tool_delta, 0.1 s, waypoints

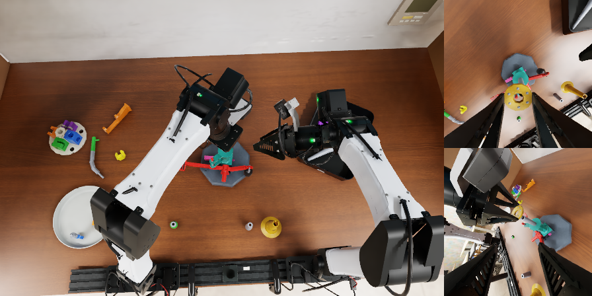R 102 675 279, -91 42 6, 37 72 58, 63. L 3 692 303, 14 98 18, 80 0 -60, 42. Camera 903, 0 93 37, 100 0 0

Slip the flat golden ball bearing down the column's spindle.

R500499500500500498501 L500505493500504502458
